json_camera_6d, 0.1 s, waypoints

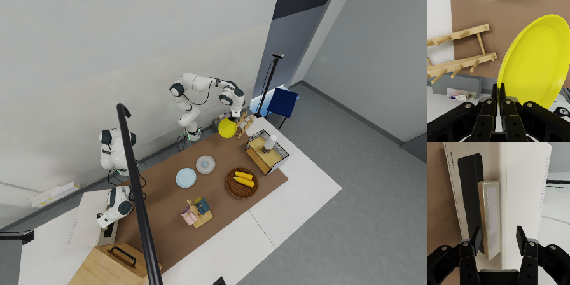R -737 515 973, -72 45 54, -69 -33 -65, 56. L 182 -200 1295, 2 43 90, -78 57 -25, 5. Camera 1283, -2 -54 -84
{"right": {"position": [-0.737, 0.515, 0.973], "rotation": [0.115, 0.832, -0.543, -0.689, -0.328, -0.647], "gripper": 0.056}, "left": {"position": [0.182, -0.200, 1.295], "rotation": [0.622, 0.701, -0.347, -0.782, 0.569, -0.253], "gripper": 0.005}}

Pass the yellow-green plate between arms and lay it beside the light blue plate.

{"right": {"position": [-0.735, 0.514, 0.971], "rotation": [0.138, 0.839, -0.526, -0.708, -0.287, -0.645], "gripper": 0.056}, "left": {"position": [0.160, -0.183, 1.292], "rotation": [0.637, 0.687, -0.350, -0.771, 0.577, -0.271], "gripper": 0.000}}
